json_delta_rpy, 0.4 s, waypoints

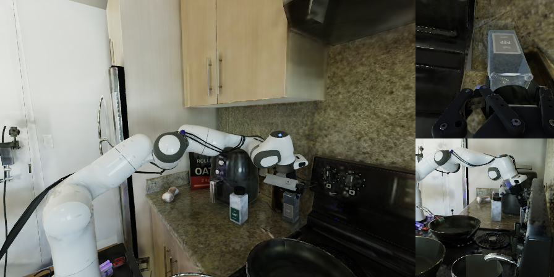R 836 -257 134, 43 3 -90, -8 100 0, 58. Camera 27 -648 530, 61 78 -14, 79 -62 -2

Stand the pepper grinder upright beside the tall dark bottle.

{"arm": {"position": {"x": 6.2, "y": -0.7, "z": -11.8}, "rotation": {"roll": 0.3, "pitch": -0.8, "yaw": 0.2}, "grip": 0.21}}
